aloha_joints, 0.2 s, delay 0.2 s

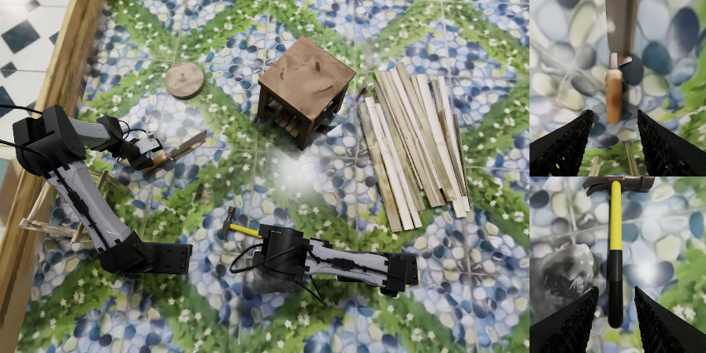R joints 80 160 28 69 1 5, 53 -55 73, 11 44 -89, 97 -25 0, 51. L joints 29 154 83 -18 5 82, 349 484 81, 4 -9 -100, -80 -60 2, 61. Camera 81 -17 1005, 22 3 -97, 4 -100 -2
[0.511, 2.691, 1.440, -0.319, 0.084, 1.433, 0.64, 1.399, 2.792, 0.495, 1.199, 0.021, 0.089, 0.54]

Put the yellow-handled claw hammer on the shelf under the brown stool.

[0.511, 2.691, 1.440, -0.319, 0.084, 1.433, 0.64, 1.399, 2.929, 0.648, 1.199, 0.014, 0.078, 0.55]
